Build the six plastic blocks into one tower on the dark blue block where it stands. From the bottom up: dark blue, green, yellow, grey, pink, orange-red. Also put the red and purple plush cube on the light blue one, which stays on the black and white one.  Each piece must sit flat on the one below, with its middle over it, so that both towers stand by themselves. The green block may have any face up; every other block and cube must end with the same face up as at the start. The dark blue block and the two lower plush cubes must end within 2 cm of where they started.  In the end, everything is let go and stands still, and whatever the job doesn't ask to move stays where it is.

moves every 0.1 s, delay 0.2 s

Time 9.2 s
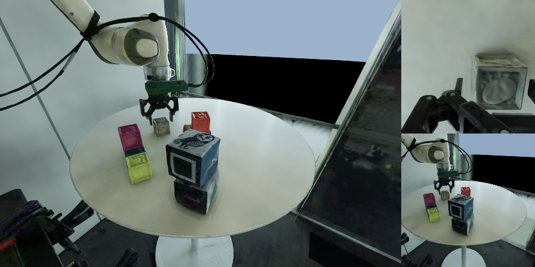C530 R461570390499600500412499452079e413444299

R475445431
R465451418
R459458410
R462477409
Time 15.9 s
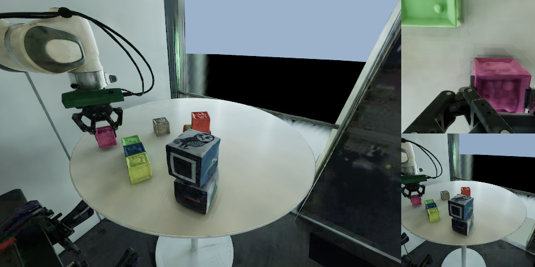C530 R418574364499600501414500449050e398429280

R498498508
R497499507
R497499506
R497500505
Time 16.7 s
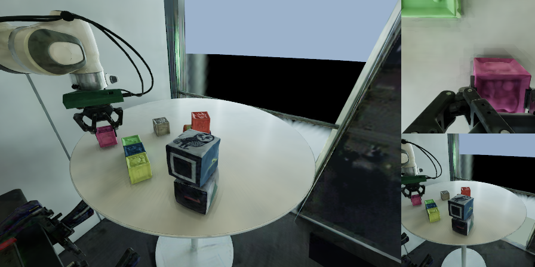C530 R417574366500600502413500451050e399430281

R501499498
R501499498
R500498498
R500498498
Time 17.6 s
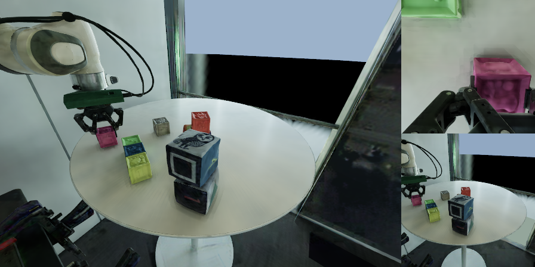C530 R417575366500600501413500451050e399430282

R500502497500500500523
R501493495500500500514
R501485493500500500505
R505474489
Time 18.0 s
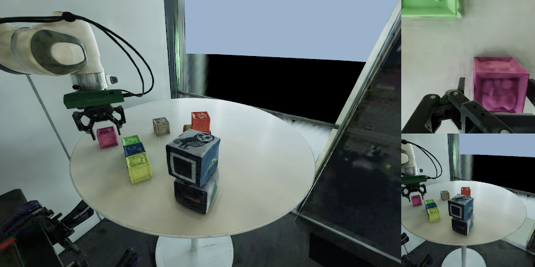C530 R417575366500600501413500451077e399430282

R509464486
R519461479
R527463473
R540474469
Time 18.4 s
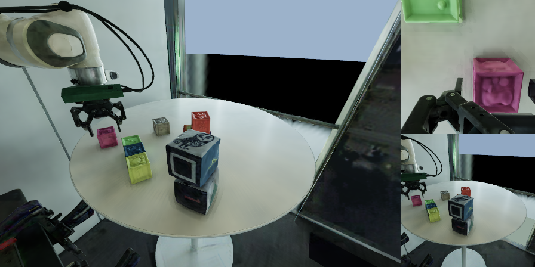C530 R419569365500600500412500452080e398428278

R549484467
R552497471500498501500
R551507475
R540510481
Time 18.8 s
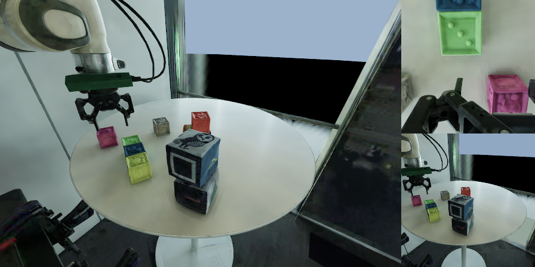C530 R431562359500600500412500453080e398426270

R529512487
R516511495
R507508501
R503505504
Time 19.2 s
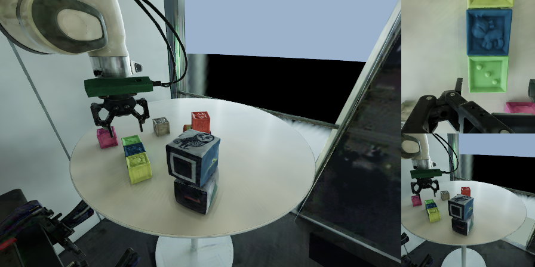C530 R444563352500600499412499453080e401426269

R502504506
R502503506
R502503505
R501503504
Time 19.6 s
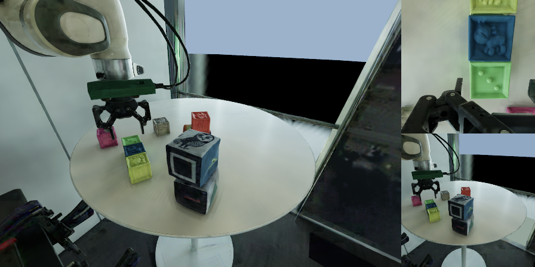C530 R445564351500600498412499452080e402426270

R500502503
hold
hold
hold
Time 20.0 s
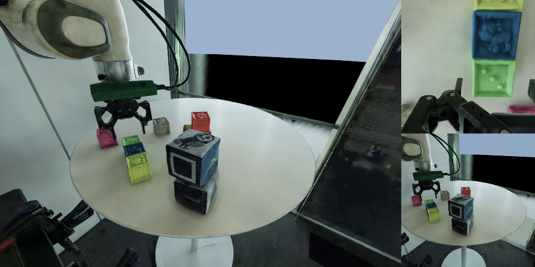C530 R445565353500600500413499451080e402427271

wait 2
R500509499
R501519498
R501527498
R500532497
R500527497
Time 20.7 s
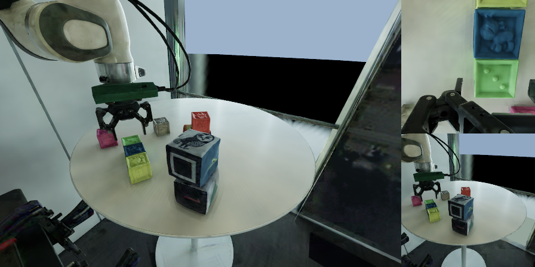C530 R445567353499600500413500451080e403427273

R499519497
R499511498
R499505498
R499501499500500500495
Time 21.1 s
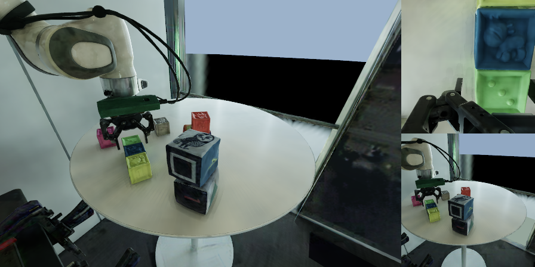C530 R445575353499600500413499451080e405429278

R498500499500500500495
R498500499
R498500499
R498500499
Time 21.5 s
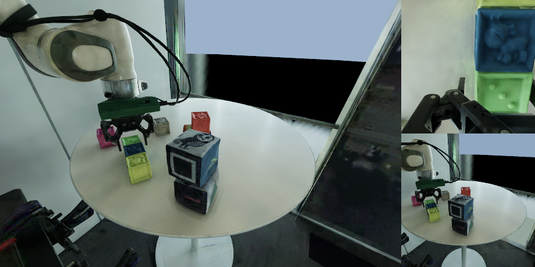C530 R446575353499600500413499451074e405430279

R498500499
R498500499
R498500499
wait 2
R499500499500501500460
R500499499500501499460
R500498499500501499460
R500498499500501499460
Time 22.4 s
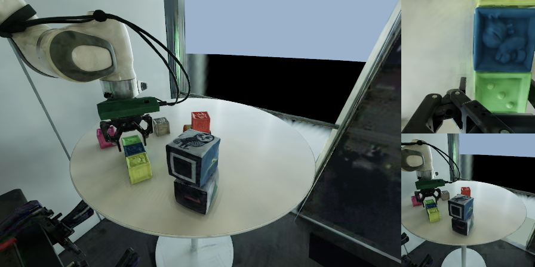C530 R445576353499600500413499451067e405430279

R500497499500501500460
R500498499500500500460
R499489501500500500460
R498481503500500500460
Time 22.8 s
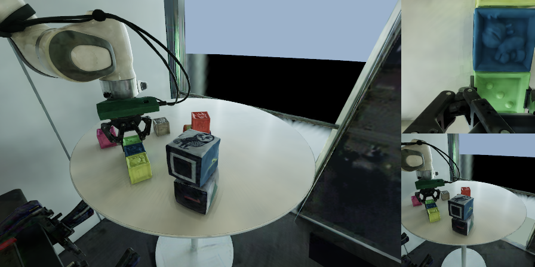C530 R445576353499600500413499451050e405430278

R497467505
R496455506
R497448504
R499446502
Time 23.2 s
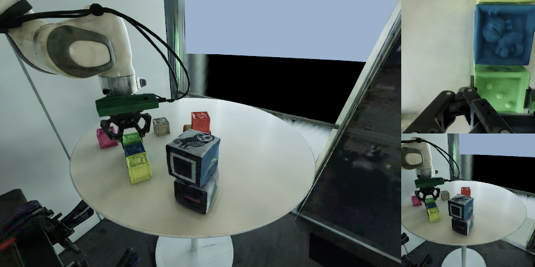C530 R445572354500600501413500451050e404429276

R505456491499500499490
R511467481
R519478467
R524485456499500499490
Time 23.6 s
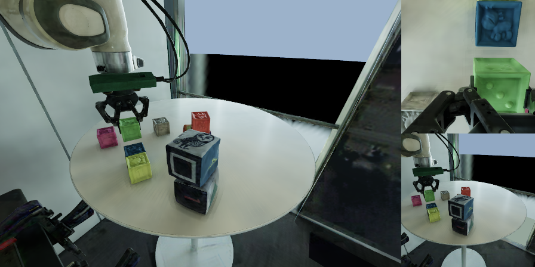C530 R445559355500600502413501451050e401426268

R521496459
R515504465
R508508478
R504511489
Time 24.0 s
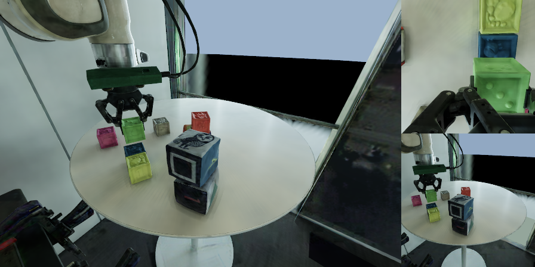C530 R451556346501600502412502453050e400424262

R502507495
R503504498
R504501499
R504500500
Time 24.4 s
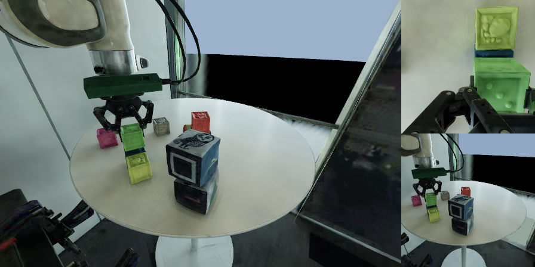C530 R452559342500600502412501453050e400424261

R505500500
R505500500
R504500500
R503500500
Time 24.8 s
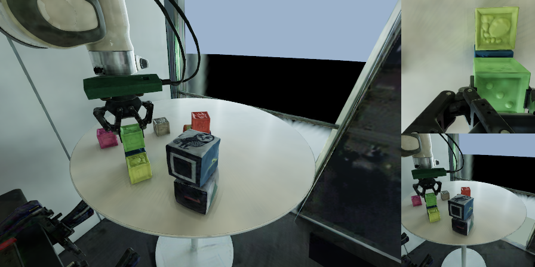C530 R452559342501600502412501453050e400424261

R502500501
hold
R500500502
R500500502
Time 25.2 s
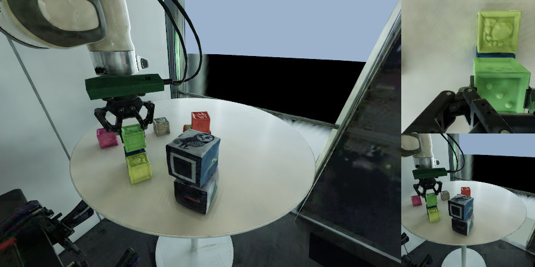C530 R453559341501600502413502451050e400424261

R500500502
hold
hold
hold
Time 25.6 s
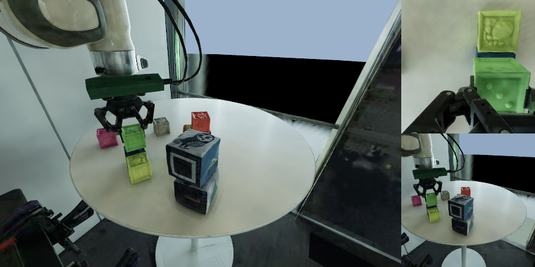C530 R453559342501600502413502451050e400424261

hold
hold
hold
hold
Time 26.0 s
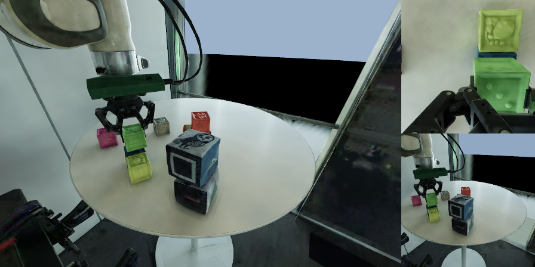C530 R453559342501600502413502451050e400424261

R498504498499501501490
R497508496
R497509496498501501490
R497508497
R498505498499501501530
R498503499499501501530
R499501500500501501530
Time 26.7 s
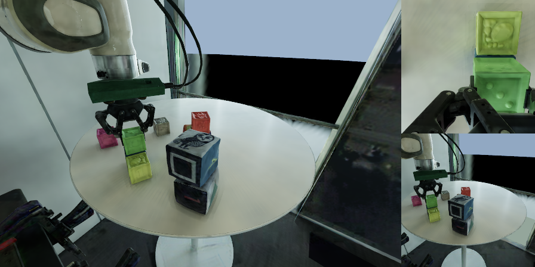C530 R453562341500600500413500451050e401425263

R498501499500501501523
R498493498500501501514
R498486497500501501505
R501483492
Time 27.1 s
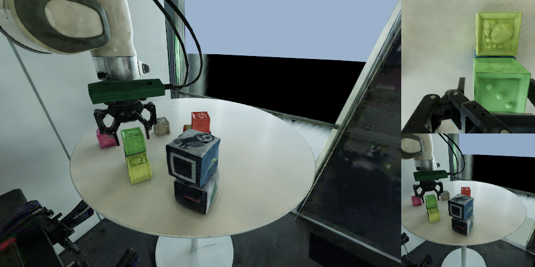C530 R453562341500600500413500451077e401425263

R503482487
R507490480
R510500475
R511508466
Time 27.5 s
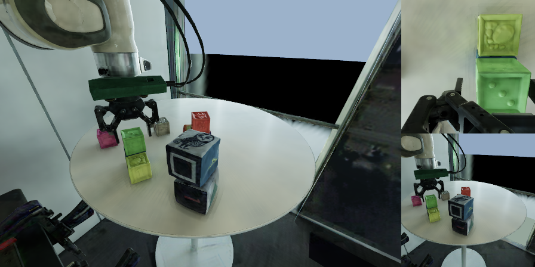C530 R454560340500600500412500452079e401424262

R510514460499500500500
R509514462
R507513467
R503508478
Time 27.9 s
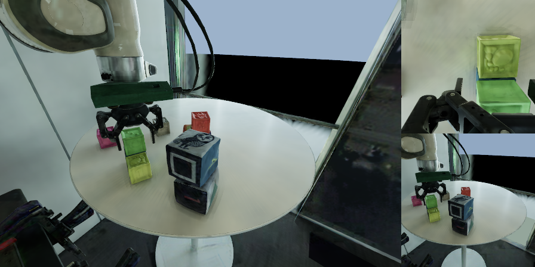C530 R458562333499600499411498454079e401424260

R501503487
R499500492
R499499494
R499498494
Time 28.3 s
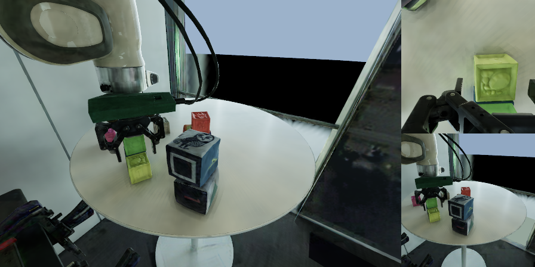C530 R460565327499600498411498454079e402424260

R499498494
R498498495
R498497496
R498497498
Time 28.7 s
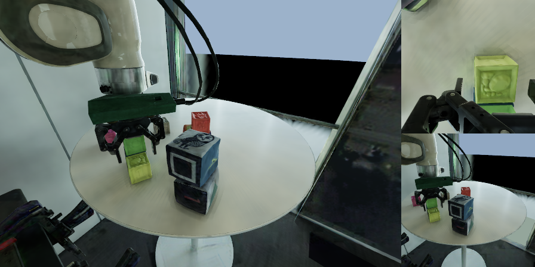C530 R460565327499600499412499453079e402424259

R498497500
R499498501
hold
hold
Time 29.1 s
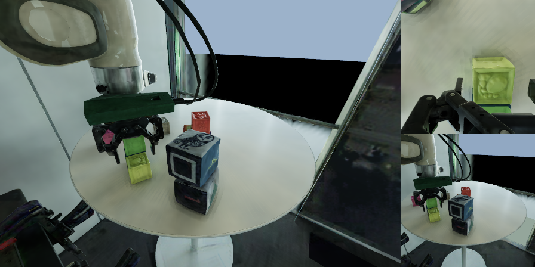C530 R460565326500600500412500453079e401424258

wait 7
R500510501
R500519501500498500500
R500527502
R500531502
R500524503
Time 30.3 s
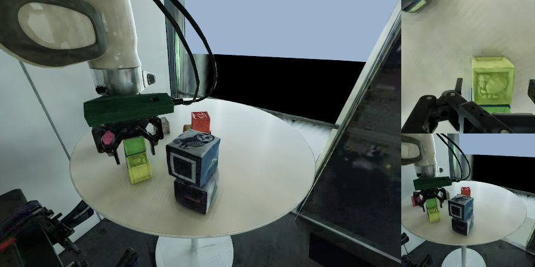C530 R460566326500600500412500452079e402424259

R500516504
R500508505
R500503505
R500501506
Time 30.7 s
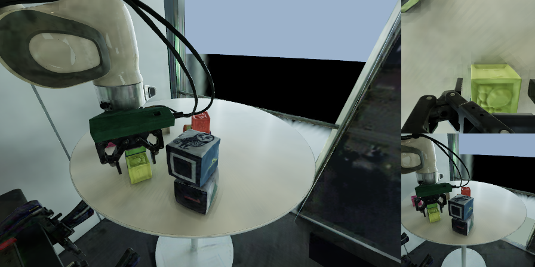C530 R459573325500600499413500451079e404425264

R500501506
R500501505
R500501504
R501502503
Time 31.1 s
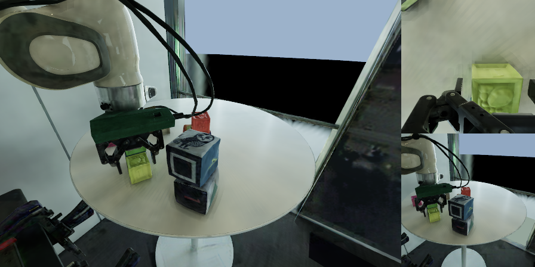C530 R459573326500600500413500451079e404425264

R501501502
hold
hold
hold
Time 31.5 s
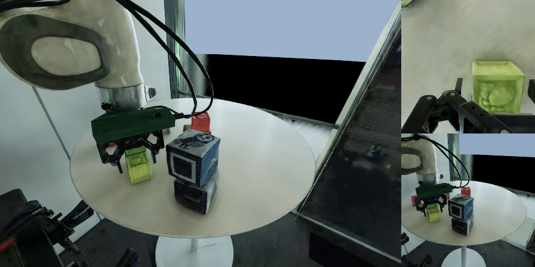C530 R459573326500600500413500451079e405426265

hold
hold
R500500499500500500460
R500499499500500500460
R500499499500500500460
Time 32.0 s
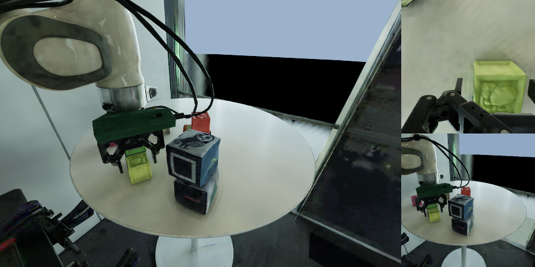C530 R460573327500600500413500451078e405426265

R500499499500500500460
R500498499500500500460
R499498499500500501460
R502491494500500501460
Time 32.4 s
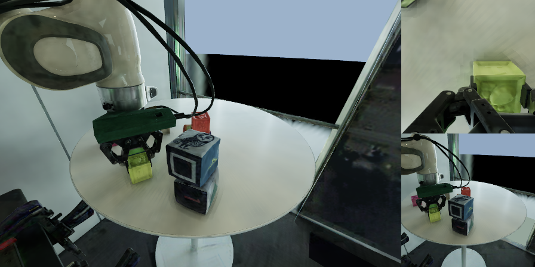C530 R460573327500600500413500451050e405426265

R505484489500500501460
R509465488
R511447488500500500490
R512427492501500499490
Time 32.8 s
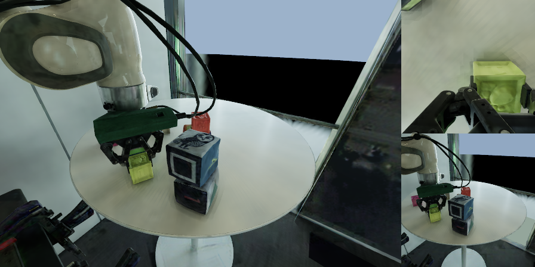C530 R461572326500600500413500451050e404425263

R511414494
R506418494
R501427493
R490448502
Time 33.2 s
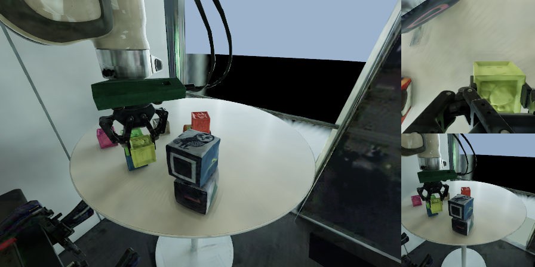C530 R465555326499600502413500451050e399424253

R482465511498502498490
R474483526498502498490
R468494537497502498490
R472505534497502499490
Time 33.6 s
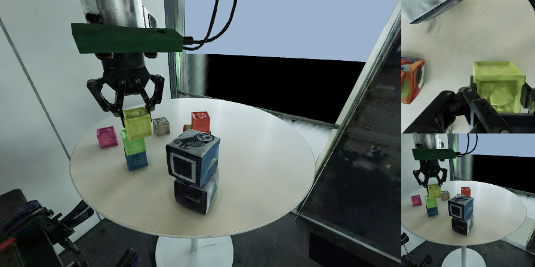C530 R463539329500600504413502450050e393423244

R480513528497503500490
R491518518498503500490
R499518511499504500490
R503513507499503500490
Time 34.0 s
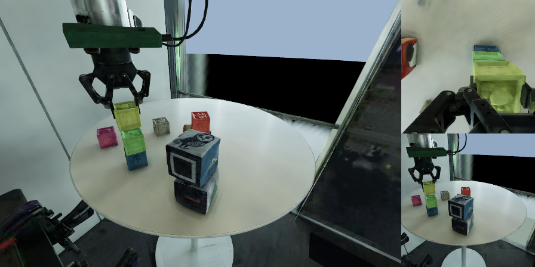C530 R453540338501600503414502449050e393423246

R503507505499503499490
R503502504500503499490
R502499504500503499490
R502498504500503499490
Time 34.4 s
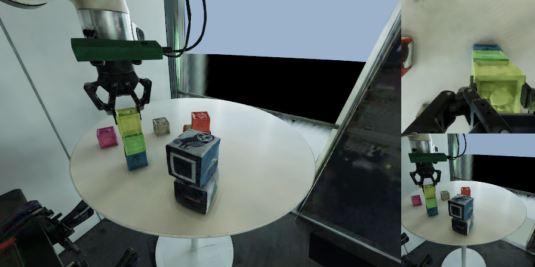C530 R453544339500600502414501450050e395423250

R502499504500503499490
R501499503
R501500502
hold
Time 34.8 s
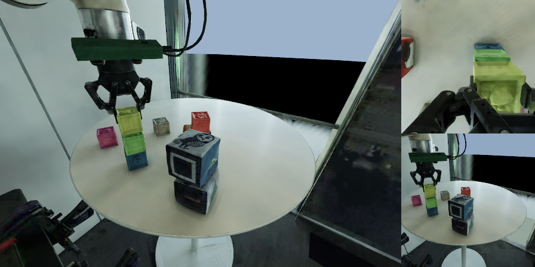C530 R453544340500600502413501451050e395423250

R503501499
R503501498
R502500498
hold
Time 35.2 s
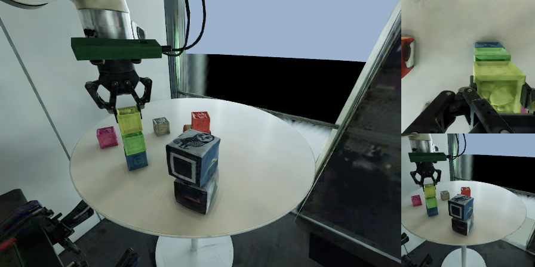C530 R453544341501600502412501452050e395423251

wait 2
R499503499
R499507497499499501490
R499508497
R499508497
R499506497499499501530
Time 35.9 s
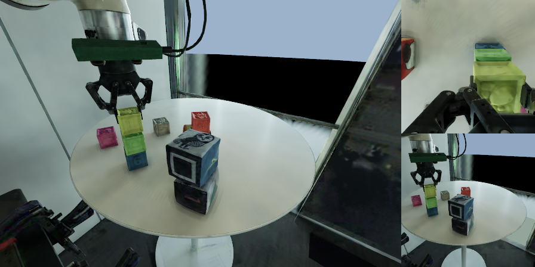C530 R454544340500600501412501452050e395423251

R499504498499499500530
R499502498499499500530
R499502498500499500523
R498492500500499500514
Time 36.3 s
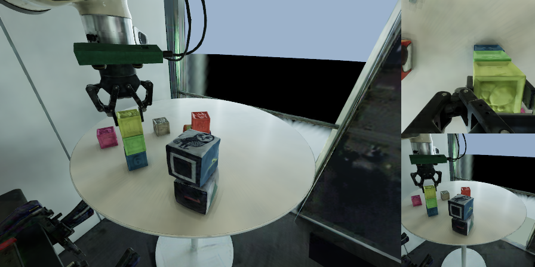C530 R453546340500600500412500452061e395423252

R497483501500499500505
R493476508
R489470513
R484472521
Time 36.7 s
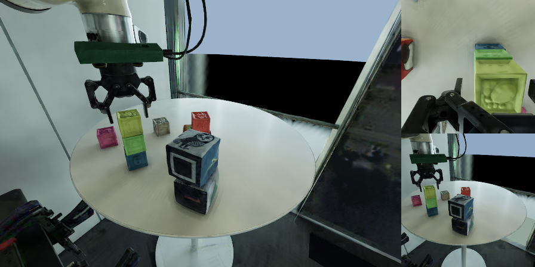C530 R454545341500600501412501452080e395423252

R480476529
R480490540498502502500
R481502549498502502500
R493526558497503503500
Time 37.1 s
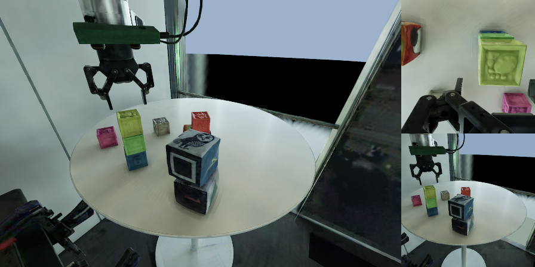C530 R451537348502600502413503451079e395423253

R504544564497503503500
R518558570498503503500
R528565574498503503500
R530561571499502503500
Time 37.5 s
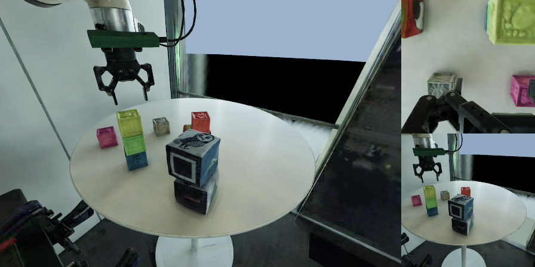C530 R449542363502600501413502451079e399425265

R530554568
R524540556
R519528545
R511514530
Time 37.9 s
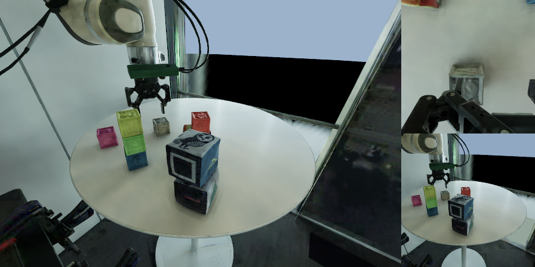C530 R457560380501600500412500452079e409435287

R505504518
R501499510
R499496505
R498496503
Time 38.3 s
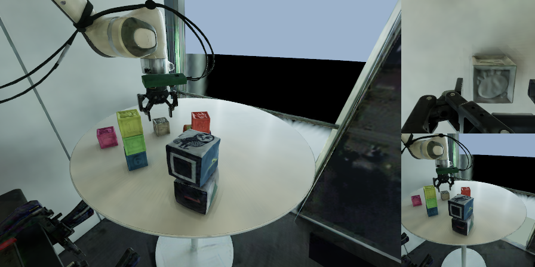C530 R461566389501600500412501453079e413441296

R497497502
R497498501
R497499499
R498499499
